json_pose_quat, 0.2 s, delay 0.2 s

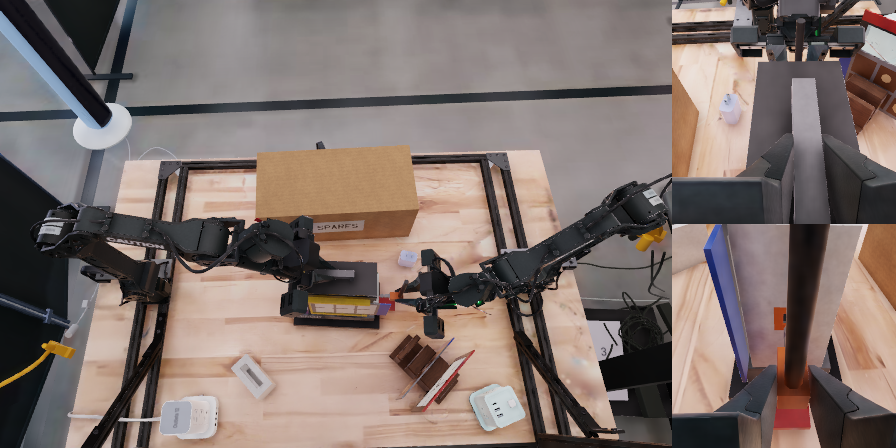R -54 -139 111, 7 86 -50, 100 -8 0, 16. L -39 19 245, -6 -82 -57, -100 7 1, 14. Camera -291 9 1034, 41 -1 -91, -3 -100 -1
{"right": {"position": [-0.054, -0.139, 0.111], "rotation": [0.338, -0.636, -0.588, -0.367], "gripper": 0.016}, "left": {"position": [-0.039, 0.019, 0.245], "rotation": [0.339, 0.607, -0.647, 0.313], "gripper": 0.014}}

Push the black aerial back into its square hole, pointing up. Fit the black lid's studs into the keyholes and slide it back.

{"right": {"rotation": [0.338, -0.637, -0.588, -0.367], "gripper": 0.000}, "left": {"position": [-0.039, 0.019, 0.236], "rotation": [0.340, 0.606, -0.647, 0.313], "gripper": 0.000}}
